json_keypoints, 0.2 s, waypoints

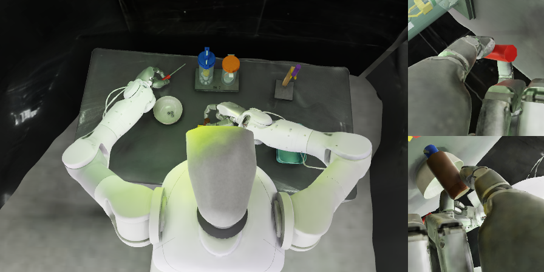R 384 39 116, -19 71 -68, -98 -18 9, 21, tips -45 -80 197, -44 -109 197, -25 -78 96, -5 -81 91, 14 -87 82. L 585 224 75, 28 -59 -75, 72 65 -25, 12, tips -42 84 192, -43 105 193, -26 76 99, -5 79 94, 13 84 83. Camera -35 50 1285, 29 0 -96, 4 -100 1
{"right": {"points": [407.5, -46.5, 197.2, 404.2, 42.5, 114.2, 364.4, 35.2, 117.9], "thumb": [-45.1, -79.7, 197.1], "index": [-43.7, -108.8, 197.1], "middle": [-24.8, -77.7, 96.5], "ring": [-4.7, -80.5, 90.6], "little": [13.6, -87.0, 81.5]}, "left": {"points": [551.5, 295.2, 165.0, 596.9, 234.4, 70.6, 573.6, 213.3, 78.6], "thumb": [-42.2, 83.9, 192.3], "index": [-43.0, 105.1, 192.9], "middle": [-26.3, 76.4, 98.7], "ring": [-5.2, 79.0, 93.8], "little": [13.3, 84.5, 83.3]}}

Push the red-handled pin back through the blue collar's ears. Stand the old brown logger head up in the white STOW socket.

{"right": {"points": [455.5, -73.9, 212.1, 432.0, 23.8, 145.8, 412.8, 20.1, 150.2], "thumb": [-45.2, -79.5, 197.1], "middle": [-24.8, -77.8, 96.4]}, "left": {"points": [521.8, 282.5, 178.7, 560.7, 200.2, 99.8, 548.7, 187.6, 109.6], "thumb": [-42.3, 83.7, 192.4]}}
